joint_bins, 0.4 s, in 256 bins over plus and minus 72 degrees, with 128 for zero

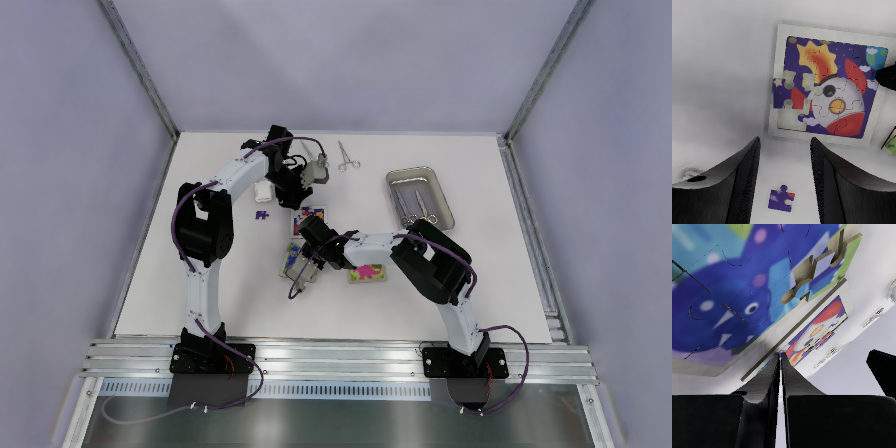R joints 54 119 70 -2 9 -99, 342 72 14, 48 41 -77, 33 73 60, 0. L joints -18 123 101 -51 24 60, 432 128 66, 12 -47 -87, -98 -17 -5, 38. Camera -176 0 942, 52 1 -86, 2 -100 0

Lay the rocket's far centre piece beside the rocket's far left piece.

128 128 128 128 128 128 0 127 132 127 127 127 130 114
